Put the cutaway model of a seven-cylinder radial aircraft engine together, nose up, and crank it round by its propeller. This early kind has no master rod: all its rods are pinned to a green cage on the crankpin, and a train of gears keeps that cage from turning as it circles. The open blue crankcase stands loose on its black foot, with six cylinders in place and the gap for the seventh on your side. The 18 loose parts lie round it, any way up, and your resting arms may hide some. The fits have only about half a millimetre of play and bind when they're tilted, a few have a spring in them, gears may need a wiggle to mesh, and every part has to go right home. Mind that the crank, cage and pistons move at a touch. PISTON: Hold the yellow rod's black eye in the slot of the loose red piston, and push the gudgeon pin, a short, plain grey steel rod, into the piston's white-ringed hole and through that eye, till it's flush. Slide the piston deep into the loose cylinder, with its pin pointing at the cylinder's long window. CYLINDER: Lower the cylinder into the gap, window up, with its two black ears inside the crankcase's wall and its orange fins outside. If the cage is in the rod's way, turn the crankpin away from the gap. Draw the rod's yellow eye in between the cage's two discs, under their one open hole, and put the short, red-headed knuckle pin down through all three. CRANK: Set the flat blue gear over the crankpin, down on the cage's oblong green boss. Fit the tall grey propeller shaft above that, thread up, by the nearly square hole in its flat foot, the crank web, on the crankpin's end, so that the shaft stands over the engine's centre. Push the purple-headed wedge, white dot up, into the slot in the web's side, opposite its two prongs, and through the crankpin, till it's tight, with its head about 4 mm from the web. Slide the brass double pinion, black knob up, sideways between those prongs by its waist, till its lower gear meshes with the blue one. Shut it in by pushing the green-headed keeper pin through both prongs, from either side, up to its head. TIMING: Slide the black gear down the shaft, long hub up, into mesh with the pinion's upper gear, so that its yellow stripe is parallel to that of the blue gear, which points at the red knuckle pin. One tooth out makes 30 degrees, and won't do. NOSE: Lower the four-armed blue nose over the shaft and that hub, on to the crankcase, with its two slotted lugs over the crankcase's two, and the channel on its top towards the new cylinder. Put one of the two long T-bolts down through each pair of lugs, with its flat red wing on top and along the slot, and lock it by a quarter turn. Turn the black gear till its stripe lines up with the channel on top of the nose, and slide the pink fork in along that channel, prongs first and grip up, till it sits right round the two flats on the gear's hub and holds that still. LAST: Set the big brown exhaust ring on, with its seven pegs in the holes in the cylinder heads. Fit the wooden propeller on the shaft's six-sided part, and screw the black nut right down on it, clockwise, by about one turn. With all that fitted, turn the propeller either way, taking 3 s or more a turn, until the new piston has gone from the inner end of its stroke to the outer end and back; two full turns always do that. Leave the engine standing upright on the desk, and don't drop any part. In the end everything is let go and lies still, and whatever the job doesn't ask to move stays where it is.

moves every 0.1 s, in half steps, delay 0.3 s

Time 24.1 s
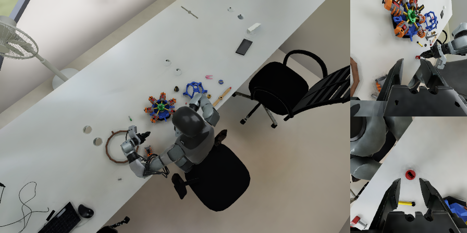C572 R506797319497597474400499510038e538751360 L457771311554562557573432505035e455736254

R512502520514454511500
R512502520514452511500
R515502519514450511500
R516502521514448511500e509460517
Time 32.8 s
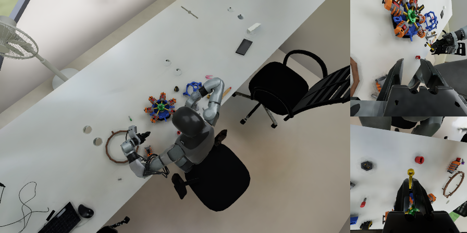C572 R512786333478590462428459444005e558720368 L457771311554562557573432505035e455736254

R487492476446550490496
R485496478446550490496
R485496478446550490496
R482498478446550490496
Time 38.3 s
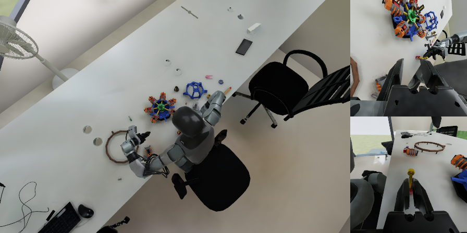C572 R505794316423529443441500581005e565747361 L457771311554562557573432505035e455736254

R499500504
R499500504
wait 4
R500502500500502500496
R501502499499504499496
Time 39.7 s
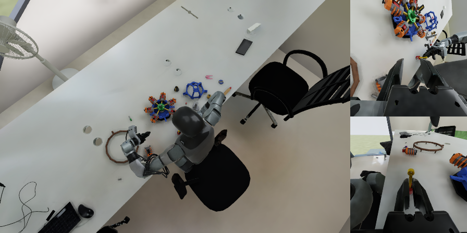C572 R505795317422528445442500582005e565748361 L457771311554562557573432505035e455736254

hold
R503500497500502500496
hold
hold
hold
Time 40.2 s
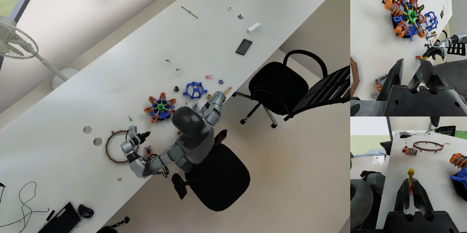C572 R505794317421528445443500582005e565748360 L457771311554562557573432505035e455736254

hold
L490508485496488504500
L479514469493478510500
L471512461493470513500
L468504470498470517500
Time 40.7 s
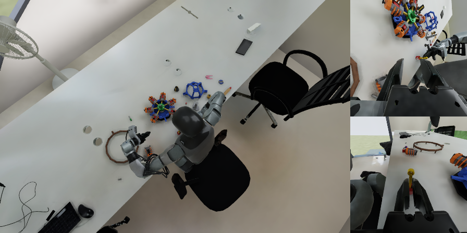C572 R505794316421528445443500582005e565748360 L456772310553564557574433507035e456736252

L462504464498464520500
L458506460496460524500e539504454
L449508452495454528500e546518452
L444508446492450531500
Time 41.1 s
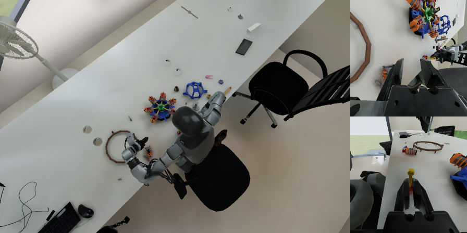C572 R505794316421528445443500582005e565748360 L451778300536572559574439529035e462735245

L452508452492458526495
L462508458492466520495
L474508467492474514489
L479510469495478511492
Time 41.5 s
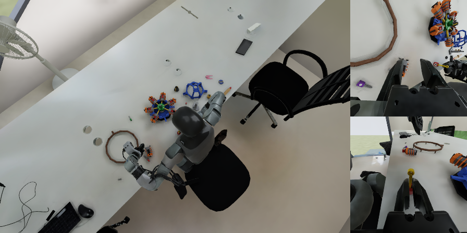C572 R505794316421528445443500582005e565748360 L443782290507579561570452554033e469738237

L469520451490466516495e536510479
L456530430485450522500e548520476
L447532416484440526500
L443530415482438527500
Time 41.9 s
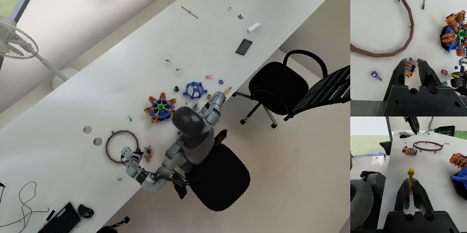C572 R505794316421528445443500582005e565748360 L438784283491582556563461567023e475741234

L443534409479438527500
L443536404478436529500
L444536405478438529500
L448538406478438526500
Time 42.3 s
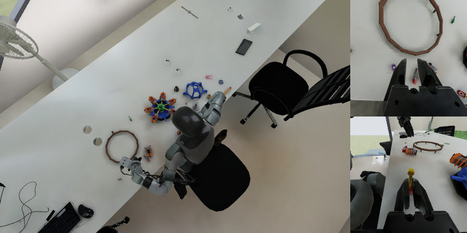C572 R505794316421528445443500582005e565748360 L429790269460583539538476589022e483747232

L454534415478444523500
L461532419481450520500
L467528427481456517500
L470526430482458516500e502538530
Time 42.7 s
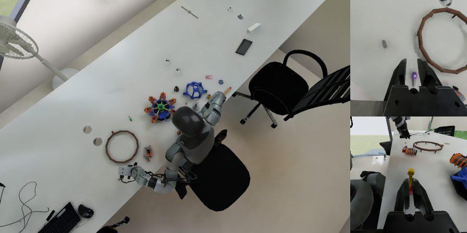C572 R505794316421528445443500582005e565748360 L419796254438578511505490599022e488755234

L485518452488474510500e502526521
L498512470492488503500
L501500484494498500500
L503502491
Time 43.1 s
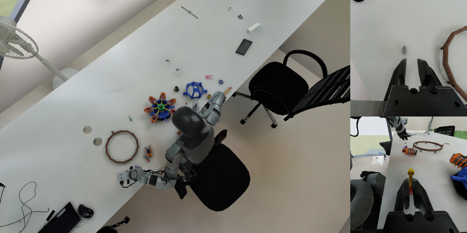C572 R505794316421528445443500582005e565748360 L414801245431572490482496598022e488760238

L503500494
L501498496
L503498497
hold
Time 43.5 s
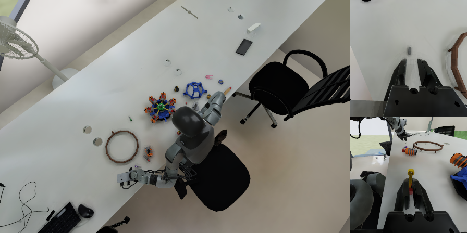C572 R505794316421528445443500582005e565748360 L414801243431571488481498598022e488761239

hold
hold
hold
L497504497
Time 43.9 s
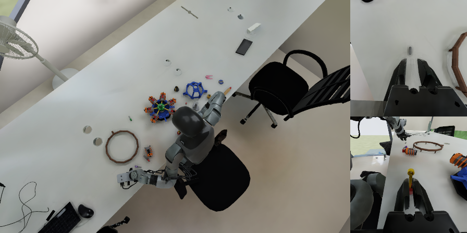C572 R505794316421528445443500582005e565748360 L414801243431571488481499598022e488761239

L494508497
L491510495
L489512497
L490512499
L490512499
L490512499499502501500
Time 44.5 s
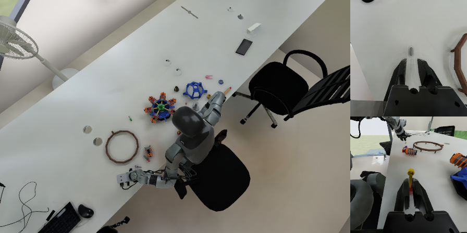C572 R505794316421528445443500582005e565748360 L413802242431571487481499598022e488761239

L490510499
L491510497
L490510499
L489510500
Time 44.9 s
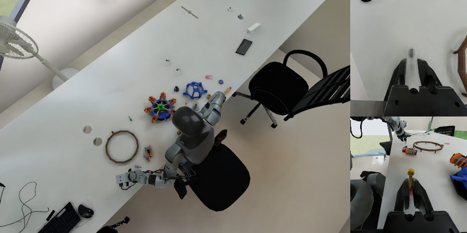C572 R505794316421528445443500582005e565748360 L411803241430571487481499598022e486761240

L490508502
L492510500
L490510499
L489512500
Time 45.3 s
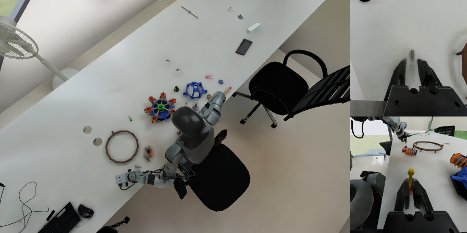C572 R505794316421528445443500582005e565748360 L410805241430571487481499598022e485762240

L492512500
L496514502
L497512503
L497508503
